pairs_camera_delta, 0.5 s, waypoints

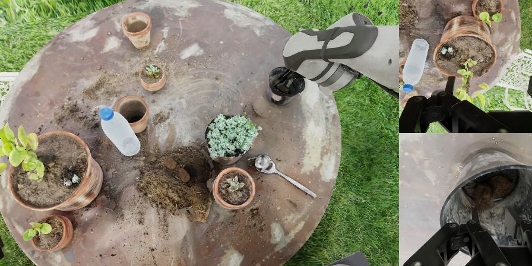R 279 -175 937, -29 23 93, -51 78 -36, 39. L -354 183 413, -16 -5 99, -93 33 -13, 89. Camera 841, 0 -42 -91

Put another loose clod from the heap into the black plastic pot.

R: position x=-37 y=-11 z=-79 rotation rx=-0.2 ry=-0.3 rz=+0.1 grip=+11
